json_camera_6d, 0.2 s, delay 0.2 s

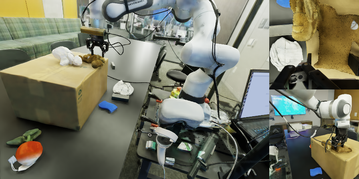R -241 -221 854, -13 85 51, -98 -19 7, 68. Camera 566, 15 -86 -49
{"arm": {"position": [-0.241, -0.221, 0.854], "rotation": [-0.161, 0.488, -0.858, -0.978, -0.193, 0.074], "gripper": 0.068}}

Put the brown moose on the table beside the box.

{"arm": {"position": [-0.254, -0.203, 0.854], "rotation": [-0.175, 0.466, -0.868, -0.971, -0.226, 0.074], "gripper": 0.064}}
